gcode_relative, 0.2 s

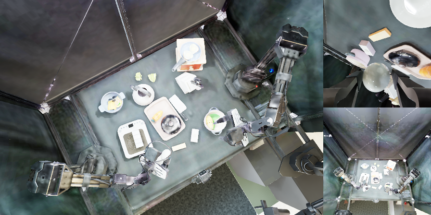R -147 -137 252, 26 63 -73, -96 14 -22, 60. L -131 126 130, 11 -74 -66, 79 47 -39, 42. Camera -83 119 1127, 16 -10 -98, -49 -87 0

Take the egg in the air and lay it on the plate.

T1 G91 G1 X0.1 Y-0.1 Z0.4 A0.0 B0.0 C0.0 S60.8
T2 G91 G1 X0.1 Y21.6 Z-16.9 A3.2 B-6.6 C-3.6 S0.0
